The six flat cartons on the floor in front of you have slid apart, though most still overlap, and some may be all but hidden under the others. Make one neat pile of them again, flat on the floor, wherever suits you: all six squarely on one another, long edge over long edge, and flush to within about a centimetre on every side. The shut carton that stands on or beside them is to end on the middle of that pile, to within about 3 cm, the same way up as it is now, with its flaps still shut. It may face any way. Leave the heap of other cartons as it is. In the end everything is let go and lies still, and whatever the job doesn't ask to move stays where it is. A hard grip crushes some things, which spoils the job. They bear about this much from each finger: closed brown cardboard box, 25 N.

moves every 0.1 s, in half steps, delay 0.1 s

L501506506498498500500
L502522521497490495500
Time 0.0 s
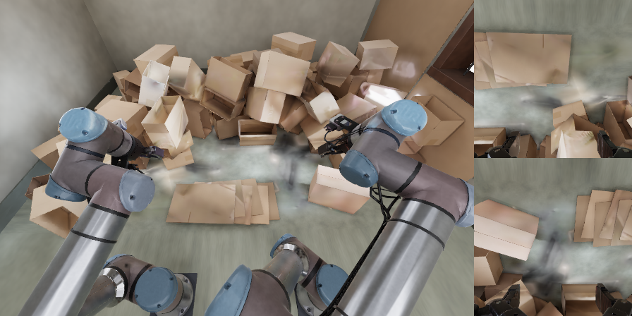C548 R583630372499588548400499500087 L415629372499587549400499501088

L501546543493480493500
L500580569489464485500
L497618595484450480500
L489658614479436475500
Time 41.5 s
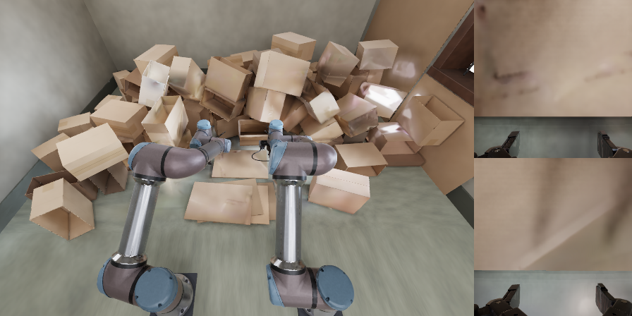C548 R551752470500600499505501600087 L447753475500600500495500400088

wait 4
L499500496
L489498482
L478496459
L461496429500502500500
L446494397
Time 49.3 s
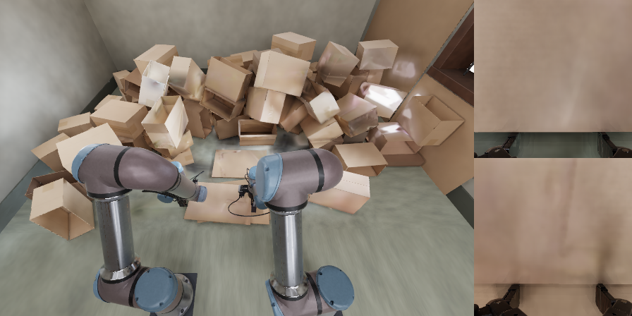C548 R518759391500600499511501599087 L418760401500600500489500401088

R489500502 L511500498
R492500500 L509500498
R492500500 L509500498
R492494500 L507494497
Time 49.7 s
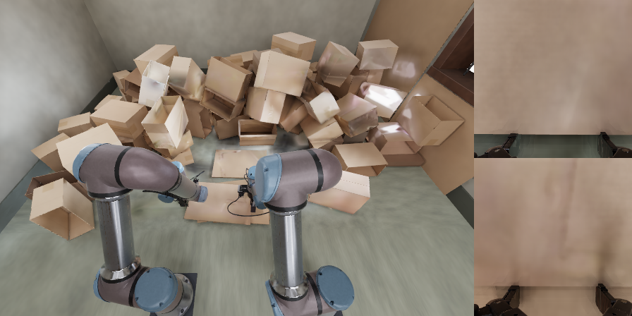C548 R517759391500600499511501599087 L418760401499600500489500401088

R492486500 L507486497
R492476500 L507476497
R492466500 L507466497
R491470502 L507470497
R491476502 L507478497
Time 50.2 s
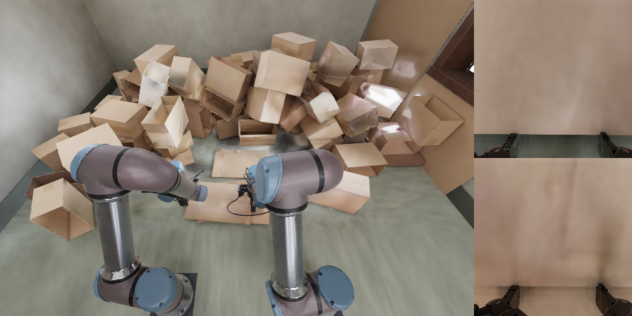C548 R517757391501600499511501599087 L418758401499600500489500401088

R491484502 L507486497
R491490502 L507492497
R491492502 L509496498
R491494502 L509496498
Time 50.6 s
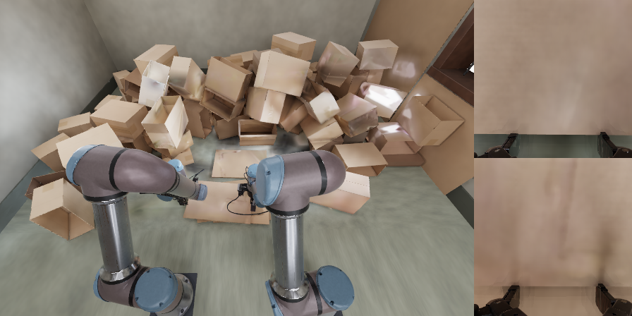C548 R517756391501600499511501599087 L418756401499600500489500401088

R491494502 L509498498
R491494502 L509498498
R491496502 L507498497
R491496502 L507498497
R491496502 L507498497
R491496502 L507498497
R491496502 L509498498
R491496502 L509498498
R495496513 L511498506
R500496522 L515498515498500498500
R503496533 L519498526
R508496540502498502500 L524498533
R509498545 L525500536
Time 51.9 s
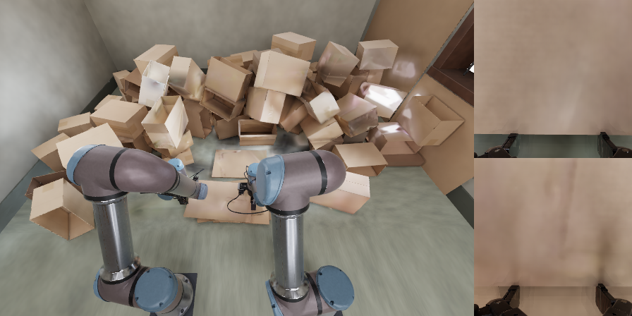C548 R518755392501600499511501599087 L418756403499600500489500401088

R511498547 L527500538
R511498547 L526500540
R511498547 L528500541500500498500
R512498549 L528500541
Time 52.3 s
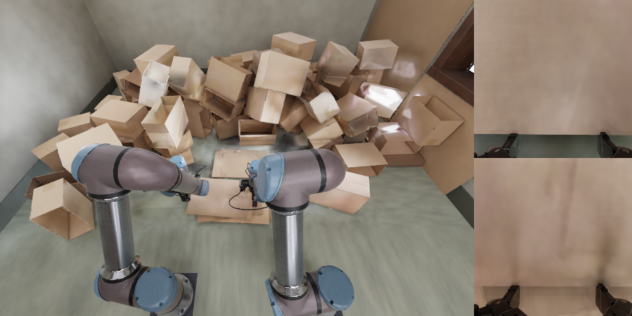C548 R520755398501600499511501599087 L421756408499600500490500401088

R511498547 L528500541
R512498549 L528498541
R510498549502498502500 L526498540498500498500
R512498549 L528500541
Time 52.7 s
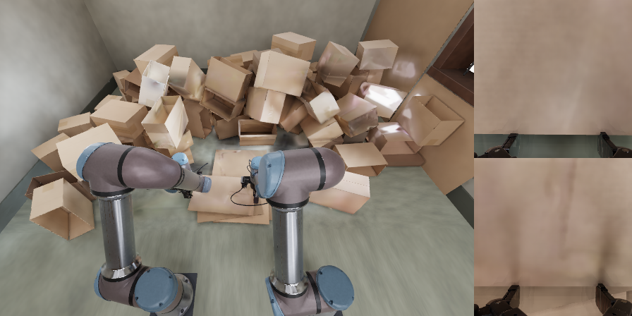C548 R522755403501600499511501599087 L423756413499600500490500400088

R512498549 L528500541
R512498549 L528500541
R513498548 L528500541
R510498549 L528500541500500498500
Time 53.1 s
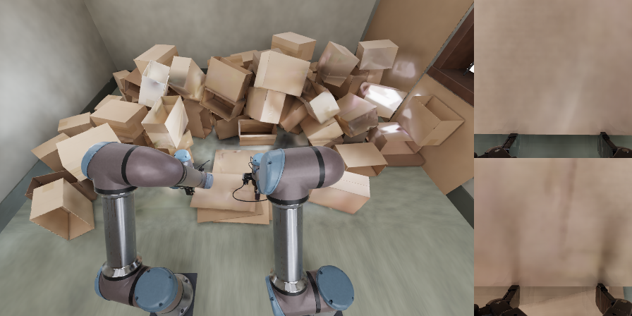C548 R524755409501600500510500600087 L425756418499600500491500400088

R511498547 L526500540
R511498547 L526500540
R511498547500498502500 L526500540
R510498549 L526500540498500498500
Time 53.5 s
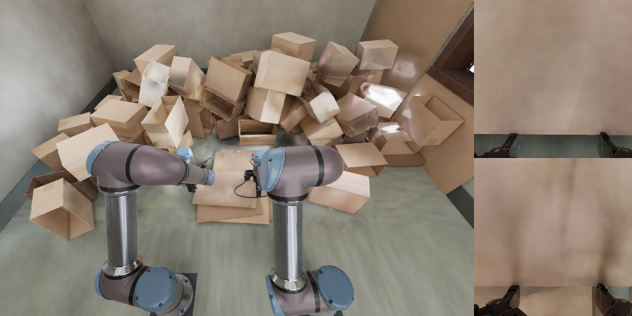C548 R526755414500600500510500600087 L428756423499600500491500400088

R519500547 L516500542
R519500547 L518500542
R521500547 L518500542
R521500547 L518500542
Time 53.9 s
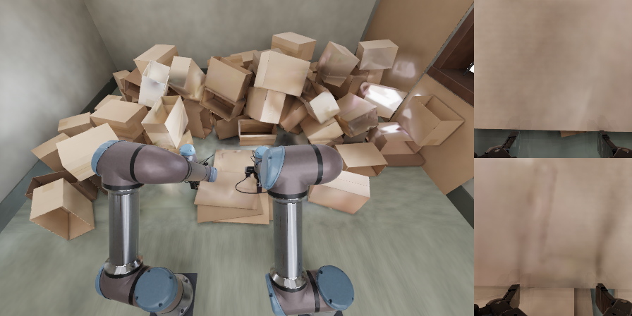C548 R528755421500600500509500600087 L431756429500600500491500400088

R521500547 L518500542
R519500545 L518500542500498500500
R519500545500498500500 L518500542
R519500545 L518500542
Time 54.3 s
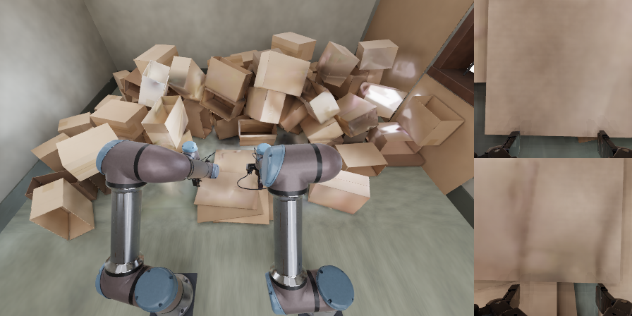C548 R530755425500600500509500600087 L433756433500600500491500400088

R519500547 L518498542
R521500547 L518498542
R521500547 L518498542
R521500547 L516500542
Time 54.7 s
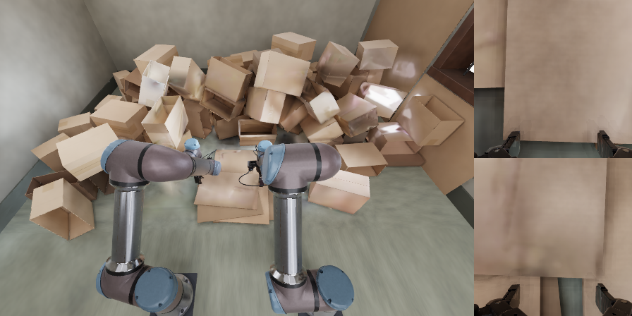C548 R532755432500600500508500600087 L435756439500600500492500400088

R519500547 L516500540
R519500545 L516500540
R519500545 L516500540500498500500
R521502545 L518500540
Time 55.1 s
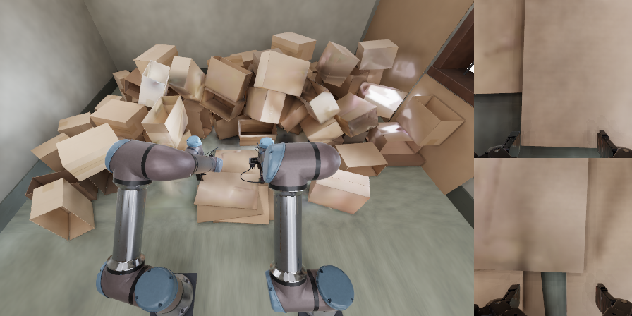C548 R534755437500600500508500600087 L437756444500600500492500400088

R521502547500498500500 L518500542
R521502547 L518500542
R521500547 L518500542
R521500547 L518500542
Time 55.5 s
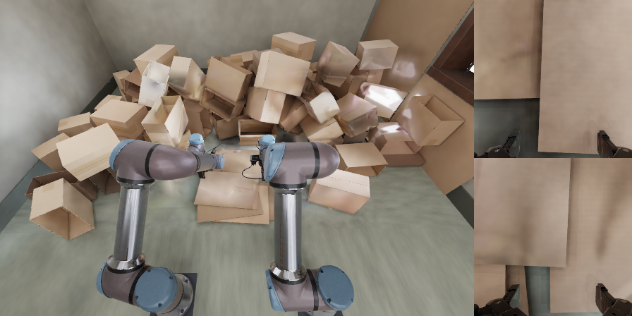C548 R536755442500600500508500600087 L439756449500600500492500400088

R519500545 L516500542
R519500545 L516500542
R519500545 L516500540498498500500
R521500547 L518500540
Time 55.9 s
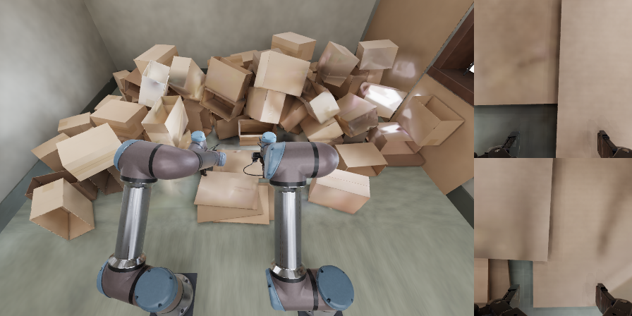C548 R539755448500600500507500600087 L441756454500600500493500400088

R521500547 L518500540
R521500547500498500500 L518500542
R521502547 L518500542
R521502547 L518500542
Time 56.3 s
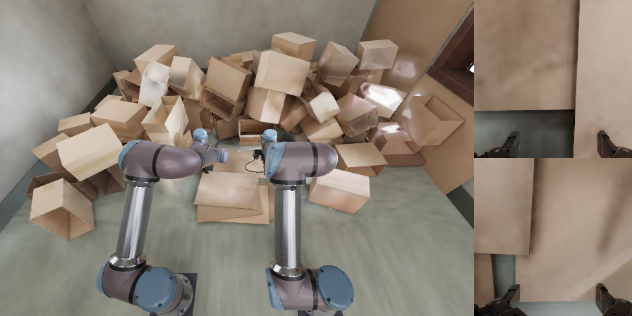C548 R541755454500600500507500600087 L444756459500600500493500400088

R519502545 L518500542
R519500545 L518500542
R519500545 L518500542500498500500
R521500545 L516498542
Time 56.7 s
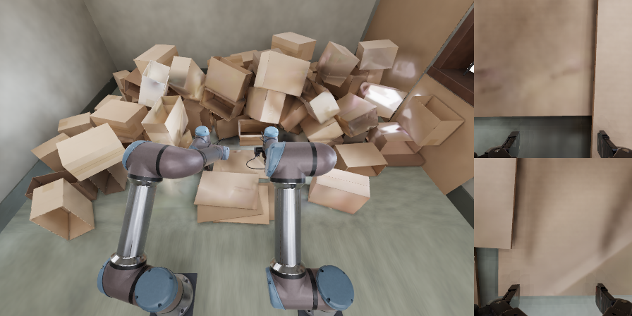C548 R543755459500600500506500600087 L446756464500600500493500400088

R521500545 L516500540
R521500547 L516500540
R521500545 L518500540
R520506543500498500500 L517504538
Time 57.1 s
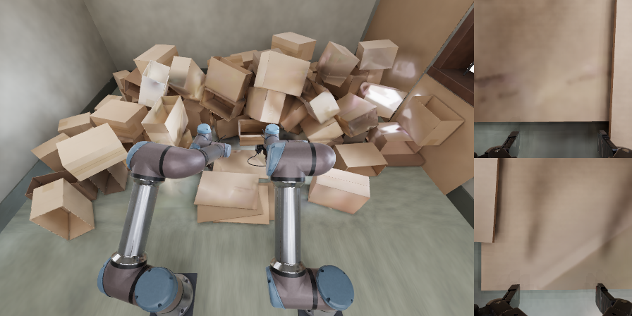C548 R545755464500600500506500600087 L448756469500600500494500400088

R518510540 L515508538
R514518531 L510516529
R510526522 L508524520
R507530514 L504528511
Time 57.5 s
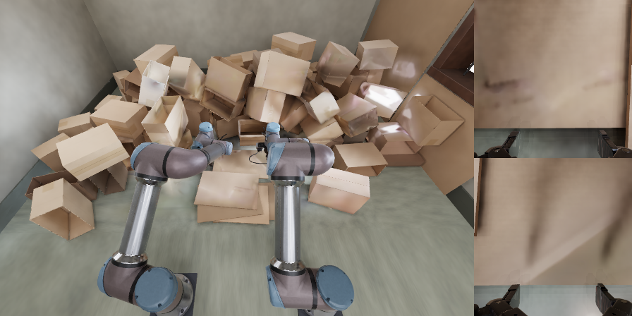C548 R547756469500600500506500600087 L450757474500600500494500400088

R505532507 L503532505
R504524503 L502524502
R504518501 L500516500
R508510500 L494508501
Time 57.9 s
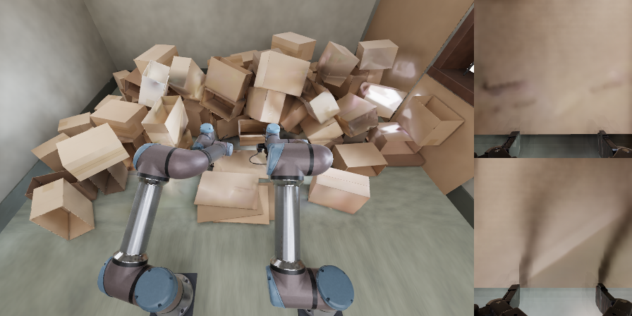C548 R547760470500600500505500600087 L450761475500600500494500400088

R514506501 L489504502
R518498500 L484496501
R521492498 L479490502
R517480497 L480478500
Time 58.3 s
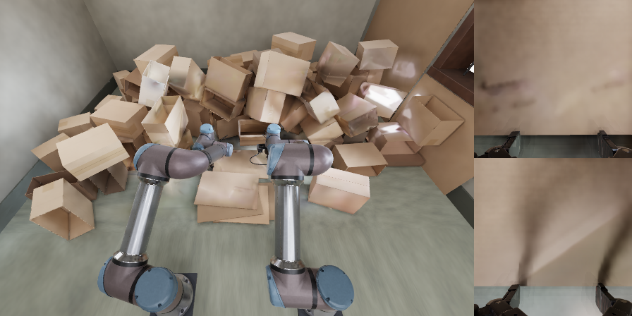C548 R548760470500600500505500600087 L450761475500600500494500400088

R515468497 L484466501
R510456500 L487454502
R508450500 L490448500
R506448499 L492448500
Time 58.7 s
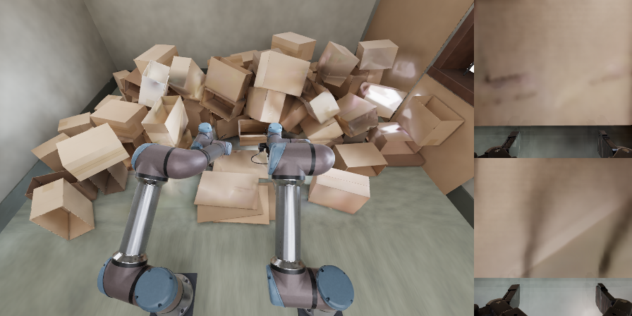C548 R550757470500600500505500600087 L448759475500600499494499400088

R506454499 L494452501
R504464501 L494464501
R504476501 L496474501
R504484501 L496482501
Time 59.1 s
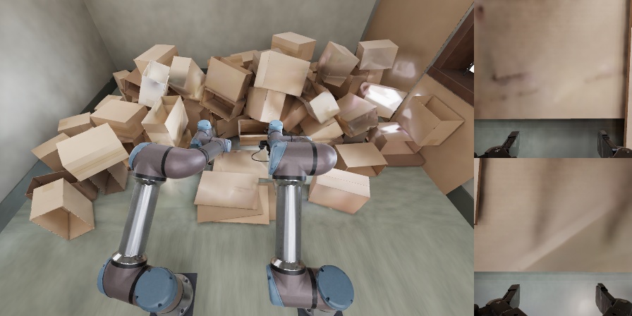C548 R550753470500600500505500600087 L447754475500600499494499400088

R504490501 L498488502
R502492500 L498492502
R502494502 L498496502
R502496500
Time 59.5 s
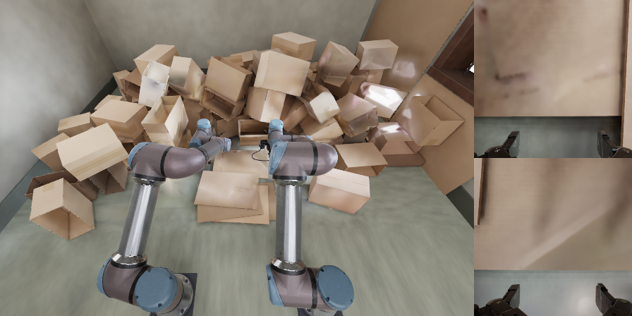C548 R551751470500600500505500600087 L447752475500600499494499400088

hold
hold
hold
hold
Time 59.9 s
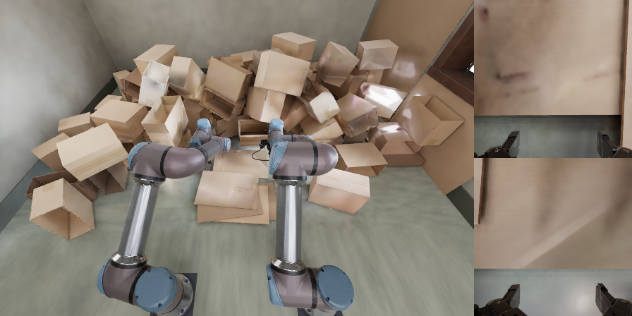C548 R551751470500600500505500600087 L447752475500600500494500400088

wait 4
L498502491
L489500473
L477498444
L464494409500502502500
L448490373500504500500
L437490338
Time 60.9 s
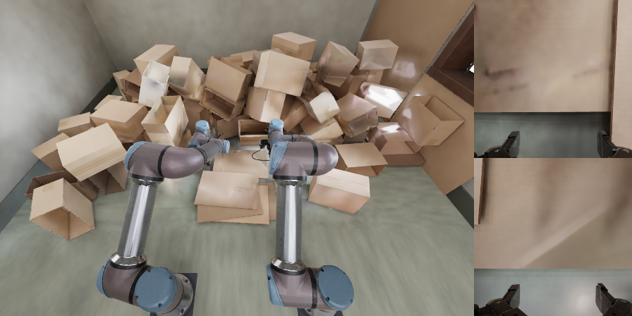C548 R551751470500600500505500600087 L444752468500600499494499400088

L430488312500506500500
L426488293500506500500
L427490287500506500500
L432492294500506500500
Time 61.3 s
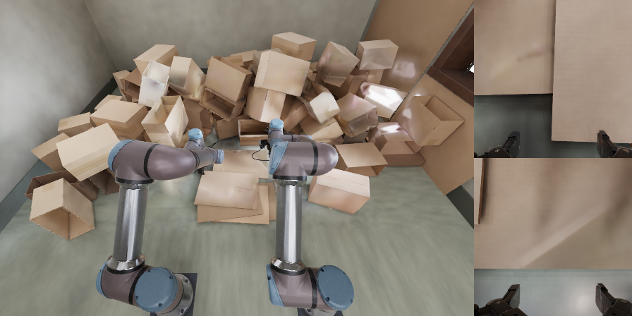C548 R551751470500600500505500600087 L436751446500600499492499400088

L441492319
L455494360
L470496406
L481496443
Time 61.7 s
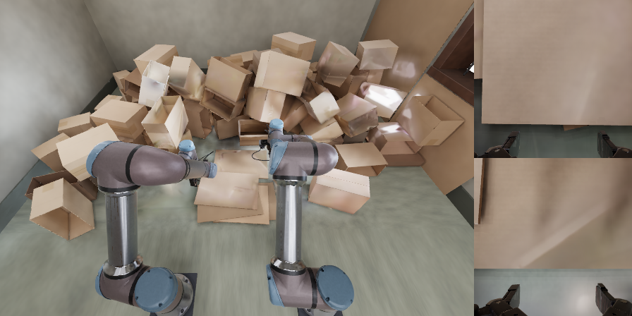C548 R551751470500600500505500600087 L429750425500600499490499401088

L490498469
L495498485
L497498493
L499498496
